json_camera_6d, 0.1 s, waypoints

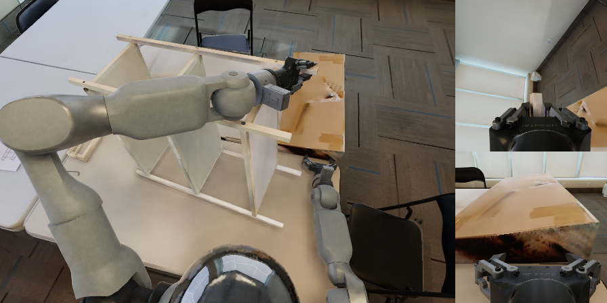R 415 20 1277, 20 -52 83, 98 19 -11, 102. L 232 -224 748, 76 -36 54, -4 80 60, 22. Camera 1104, 1 -55 -84
{"right": {"position": [0.415, 0.020, 1.277], "rotation": [0.099, -0.834, -0.543, 0.975, 0.190, -0.114], "gripper": 0.102}, "left": {"position": [0.232, -0.224, 0.748], "rotation": [0.649, 0.475, -0.594, -0.042, 0.802, 0.595], "gripper": 0.022}}

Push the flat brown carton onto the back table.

{"right": {"position": [0.429, -0.010, 1.299], "rotation": [0.156, -0.849, -0.505, 0.968, 0.234, -0.094], "gripper": 0.102}, "left": {"position": [0.232, -0.231, 0.739], "rotation": [0.644, 0.482, -0.595, -0.031, 0.793, 0.609], "gripper": 0.000}}
